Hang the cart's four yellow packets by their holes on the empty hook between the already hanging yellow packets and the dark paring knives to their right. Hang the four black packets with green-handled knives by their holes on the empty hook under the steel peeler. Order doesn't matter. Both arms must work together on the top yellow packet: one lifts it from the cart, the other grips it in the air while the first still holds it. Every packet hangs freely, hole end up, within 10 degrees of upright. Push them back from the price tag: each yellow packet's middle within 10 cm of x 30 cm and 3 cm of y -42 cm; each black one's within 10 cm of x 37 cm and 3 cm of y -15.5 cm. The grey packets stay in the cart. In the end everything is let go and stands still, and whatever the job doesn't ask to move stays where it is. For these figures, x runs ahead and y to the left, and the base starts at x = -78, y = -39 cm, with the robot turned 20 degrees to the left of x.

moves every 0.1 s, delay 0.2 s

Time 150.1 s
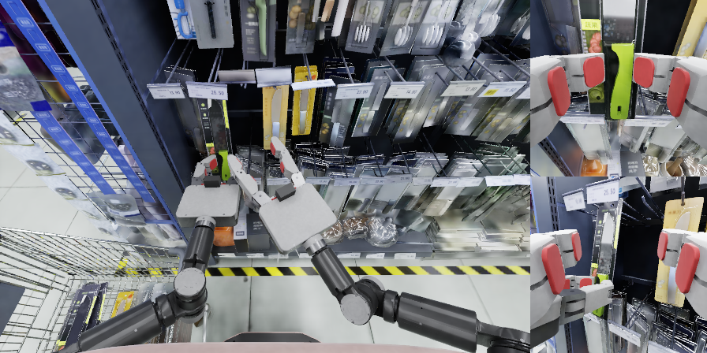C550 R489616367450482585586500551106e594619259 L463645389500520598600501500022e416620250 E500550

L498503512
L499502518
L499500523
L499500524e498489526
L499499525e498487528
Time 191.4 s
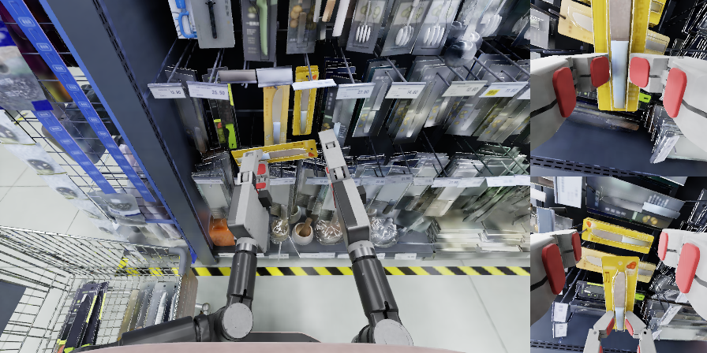C550 R538617367494505600524597497097e585623224 L492630376507501600525597497018e431615251 E500550

R458511506500502500500
R457510509501502500500
R459510512501501501500e472487537
R476505513
R493499513
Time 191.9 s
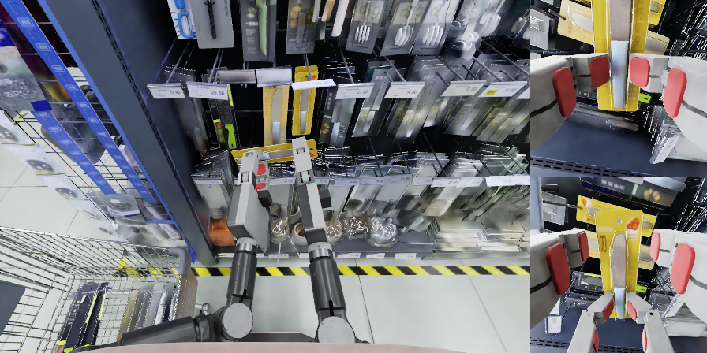C550 R519623370498505600523597496088e573620234 L492630376507501600525597497018e431615251 E500550

R498500510
R500501506e502499513
R500500503e502499510
R498497501
hold
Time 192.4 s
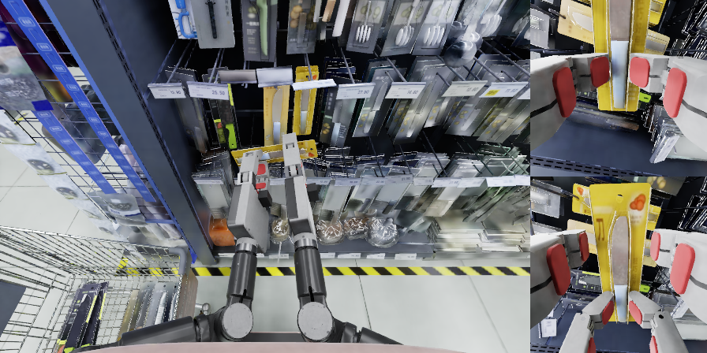C550 R516623375498504600522597496088e570617242 L492630376507501600525597497018e431615251 E500550

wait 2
R500500500500501500492
R500500501500501500492
R500500501500500500491
R501500500500500500493
hold
